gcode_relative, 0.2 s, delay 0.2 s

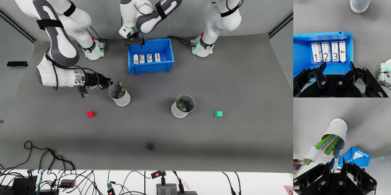R 442 -232 262, -31 57 -76, -81 -58 -11, 34. L 119 -82 199, -2 0 -100, 2 -100 -1, 89. Camera 801 35 941, -34 -4 -94, 0 100 -4

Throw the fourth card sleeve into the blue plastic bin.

T1 G91 G1 X-0.6 Y0.3 Z-1.6 A0.1 B0.2 C0.0 S88.8
T2 G91 G1 X-0.4 Y0.0 Z0.2 A0.0 B0.0 C0.0 S89.0
